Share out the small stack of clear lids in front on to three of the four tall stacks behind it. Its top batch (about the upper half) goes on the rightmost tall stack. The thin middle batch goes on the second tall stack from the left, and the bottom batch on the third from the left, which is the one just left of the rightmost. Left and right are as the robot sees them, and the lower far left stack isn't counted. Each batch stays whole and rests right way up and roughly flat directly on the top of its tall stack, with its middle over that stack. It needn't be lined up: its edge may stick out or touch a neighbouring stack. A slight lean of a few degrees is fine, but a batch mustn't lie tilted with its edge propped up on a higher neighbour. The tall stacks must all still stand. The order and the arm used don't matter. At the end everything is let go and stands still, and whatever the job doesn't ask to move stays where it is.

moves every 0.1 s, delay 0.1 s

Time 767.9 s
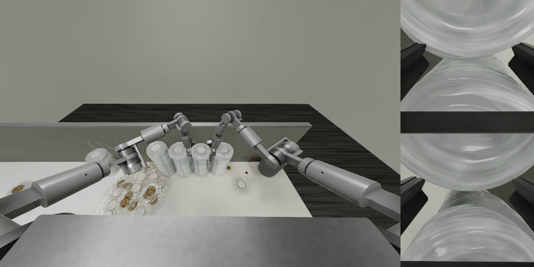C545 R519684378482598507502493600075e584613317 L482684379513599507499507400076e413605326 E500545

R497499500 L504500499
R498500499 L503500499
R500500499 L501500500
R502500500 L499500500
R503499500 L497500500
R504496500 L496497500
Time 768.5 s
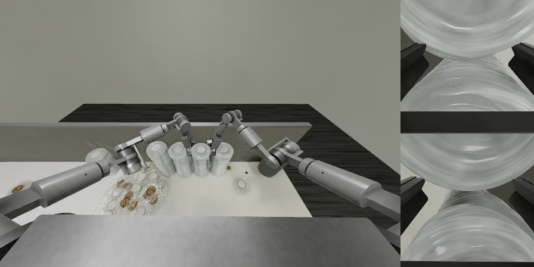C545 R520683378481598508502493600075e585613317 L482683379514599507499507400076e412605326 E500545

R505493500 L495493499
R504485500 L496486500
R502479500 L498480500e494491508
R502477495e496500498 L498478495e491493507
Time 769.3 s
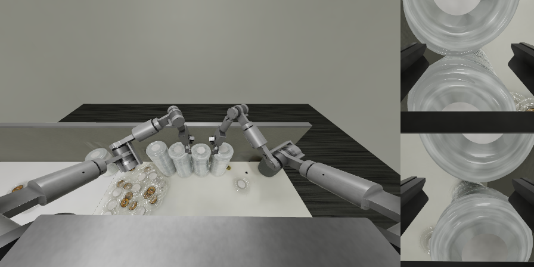C545 R521669371477597508502492600075e587617314 L482668372519598508498508400075e405606327 E500545

R506500448499500505500 L494501449499500495500
R508504448498500505500 L491504448498500494500
R509504451498499505500 L490504451498501494500
R513505457498499506500 L486506456498500493500
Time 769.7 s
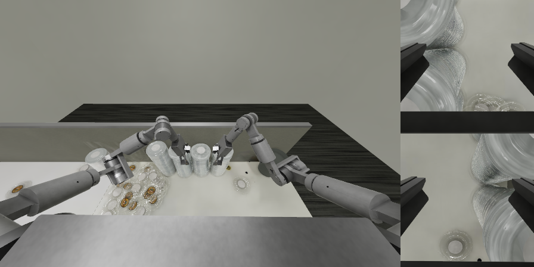C545 R523669349470595506502494600075e593628301 L479668350527596505498506400075e394617317 E500545

R516506462498500508500 L484507460498500491500
R519508466498500508500 L480509465498500491500
R521509469498500508500 L479510468498500490500e462523456
R519508474498500508500 L481509472498500491500e466519457
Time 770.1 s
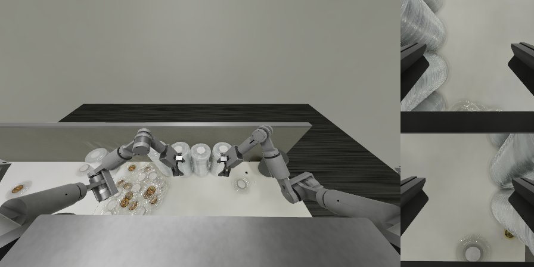C545 R530671333459591503501497600075e603637286 L472671334540592502498503400075e379628303 E500545

R517507478498500507500 L483508475498500492500
R511505484498501505500 L488506483498500495500
R507504490499500503500 L492505489498500497500
R503502495 L496502496
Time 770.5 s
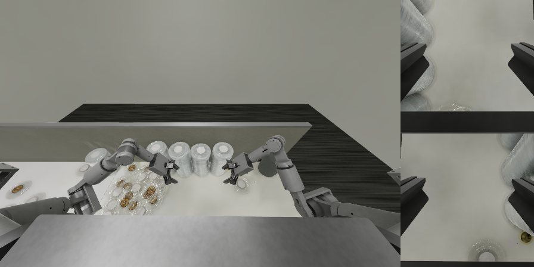C545 R535674325451587501502500600075e612641274 L465674325548588500499501400075e367633290 E500545

hold
hold
hold
hold
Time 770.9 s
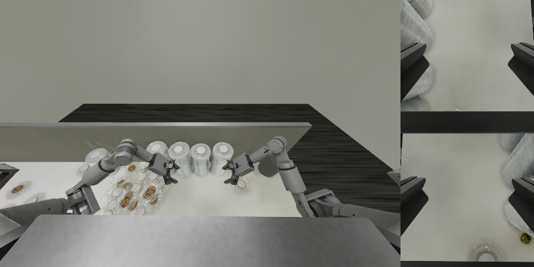C545 R536674324450587501501499600075e613641273 L465673325550586500498501400075e366633288 E500545

hold
hold
hold
hold
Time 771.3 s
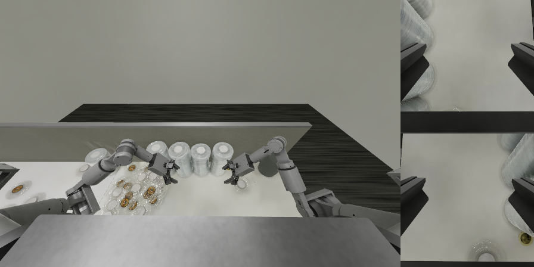C545 R536674324450587501501499600075e613641273 L465673325550586500498501400075e366633288 E500545

hold
hold
hold
hold
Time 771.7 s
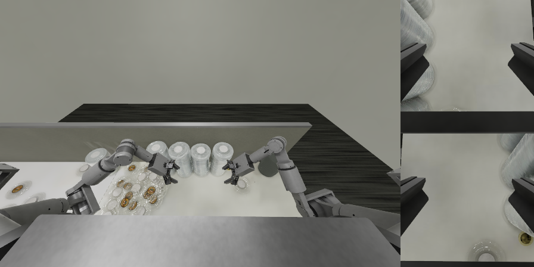C545 R536674324450586501501499600075e613641273 L465673325550586500498501400075e366633288 E500545

hold
hold
hold
hold
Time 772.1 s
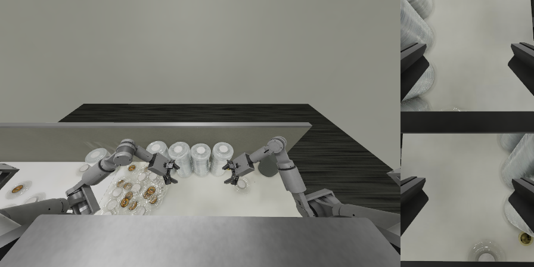C545 R536674324450586501501499600075e613641273 L465673325550586500498501400075e366633288 E500545

done
